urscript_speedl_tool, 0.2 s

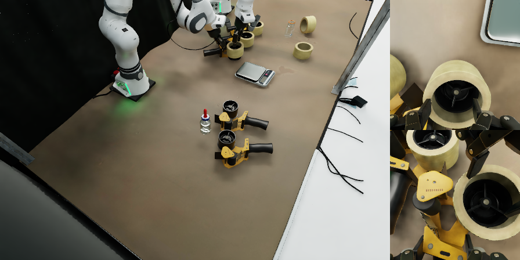R 121 805 1270, 39 91 17, 40 0 -92, 59. L 205 767 1241, -13 99 7, -45 0 -89, 63. Camera 867, -5 80 60, 100 6 0

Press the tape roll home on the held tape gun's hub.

speedl(in_tool([0.000, 0.000, 0.000, 0.00, 0.00, 0.00]), a=5) # right
rq_move(201) # right
speedl(in_tool([0.010, 0.007, 0.057, 0.01, -0.04, 0.01]), a=5) # left
rq_move(35) # left
